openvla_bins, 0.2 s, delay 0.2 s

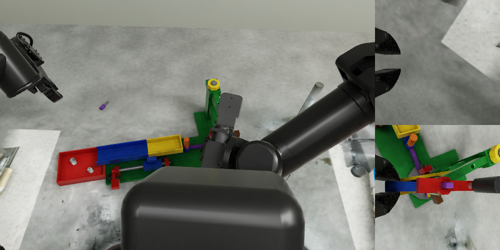R 91 76 812, 13 10 99, 96 22 -15, 17. L -404 -97 907, 3 26 96, -58 -78 23, 23. Camera 833, 0 -59 -81

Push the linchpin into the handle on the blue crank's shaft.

128 128 128 128 128 128 12 146 125 149 126 126 99 57
